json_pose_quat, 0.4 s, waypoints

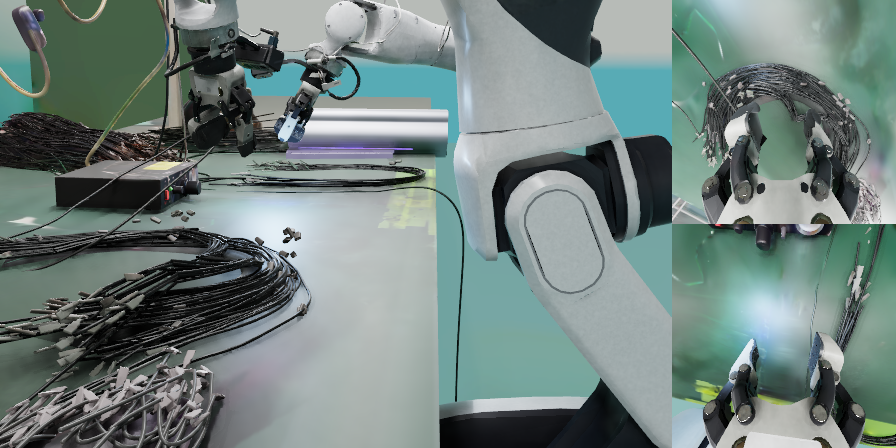R 363 -297 116, 49 13 -86, 7 -99 -11, 70. L 391 171 156, -9 -31 -95, -83 54 -10, 53. Camera 194 1339 292, 4 -98 -21, -100 -4 0
{"right": {"position": [0.363, -0.297, 0.116], "rotation": [0.061, -0.965, -0.019, -0.254], "gripper": 0.070}, "left": {"position": [0.391, 0.171, 0.156], "rotation": [0.114, 0.464, -0.871, 0.117], "gripper": 0.053}}

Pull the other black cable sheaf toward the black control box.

{"right": {"position": [0.317, -0.338, 0.102], "rotation": [0.035, -0.980, -0.010, -0.194], "gripper": 0.082}, "left": {"rotation": [0.114, 0.464, -0.870, 0.117], "gripper": 0.054}}
